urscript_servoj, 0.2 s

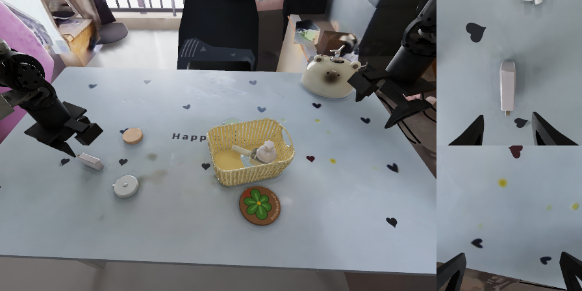R joints -88 -66 80 109 2 -26 99, 527 -294 162, 0 0 -100, 96 28 0, 89. L joints 93 81 -95 -112 -1 8 87, 486 402 81, 2 0 -100, -92 40 -2, 44. Torso joints -555. Base. Head 0 51. Camera 159 62 492, 63 0 -78, 0 -100 0
servoj([-1.5437, -1.1540, 1.3926, 1.9011, 0.0415, -0.4565, 1.7324]) # right
rq_move(3) # right
servoj([1.6206, 1.4100, -1.6586, -1.9569, -0.0175, 0.1363, 1.5124]) # left
rq_move(129) # left
set_torso([-0.555])
set_base([0.000, 0.000, 0.0000])
set_head([0.0000, 0.8933])

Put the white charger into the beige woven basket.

servoj([1.5918, 1.4070, -1.6857, -1.9473, -0.0331, 0.1210, 1.4690]) # left
rq_move(126) # left
set_base([0.000, 0.000, -0.0007])
